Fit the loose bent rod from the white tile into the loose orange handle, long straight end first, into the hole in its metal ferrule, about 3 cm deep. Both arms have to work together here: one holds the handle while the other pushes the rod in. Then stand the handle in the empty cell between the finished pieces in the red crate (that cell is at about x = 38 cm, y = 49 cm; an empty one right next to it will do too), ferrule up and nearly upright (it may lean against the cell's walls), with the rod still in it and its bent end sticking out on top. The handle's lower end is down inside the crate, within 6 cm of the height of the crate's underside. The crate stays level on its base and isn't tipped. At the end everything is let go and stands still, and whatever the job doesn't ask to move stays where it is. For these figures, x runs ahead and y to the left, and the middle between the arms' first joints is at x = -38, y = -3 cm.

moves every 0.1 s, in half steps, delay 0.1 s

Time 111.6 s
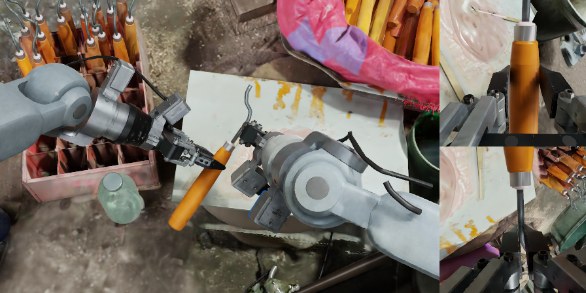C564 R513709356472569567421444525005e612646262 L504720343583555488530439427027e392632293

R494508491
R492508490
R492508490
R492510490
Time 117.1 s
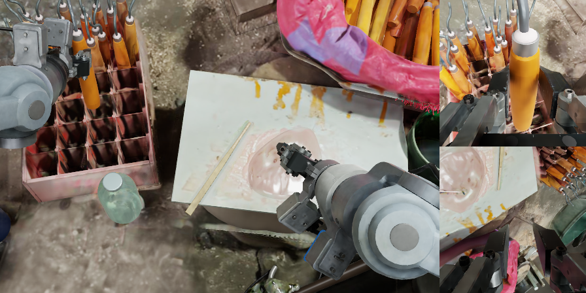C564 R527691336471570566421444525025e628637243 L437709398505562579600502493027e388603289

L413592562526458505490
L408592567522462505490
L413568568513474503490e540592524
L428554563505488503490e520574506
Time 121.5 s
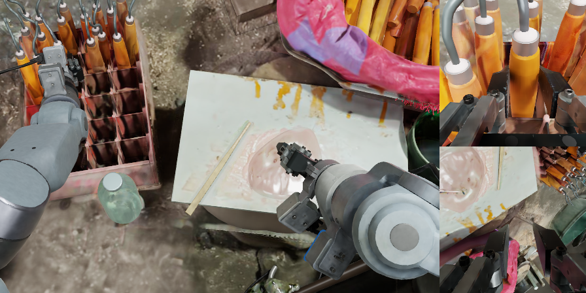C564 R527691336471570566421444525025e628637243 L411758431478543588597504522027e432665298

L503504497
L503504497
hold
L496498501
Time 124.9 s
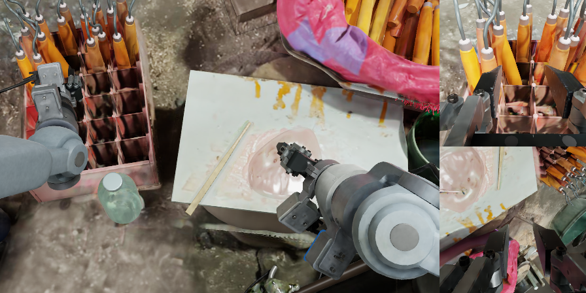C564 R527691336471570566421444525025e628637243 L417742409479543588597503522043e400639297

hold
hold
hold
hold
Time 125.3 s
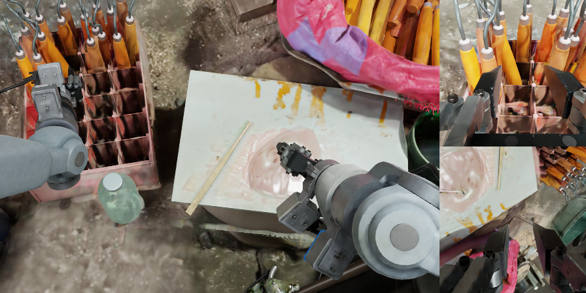C564 R527691336471570566421444525025e628637243 L417742409479543588597503522043e400639297

done
